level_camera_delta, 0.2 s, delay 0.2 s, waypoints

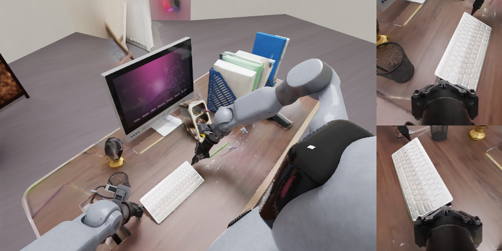R 21 842 579, -48 86 -17, -33 0 94, 0. L -188 840 369, 17 85 49, 94 0 -34, 0. Camera 879, 0 71 71, 100 0 0

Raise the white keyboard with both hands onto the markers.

R492506496499499502500 L498510502501501499500
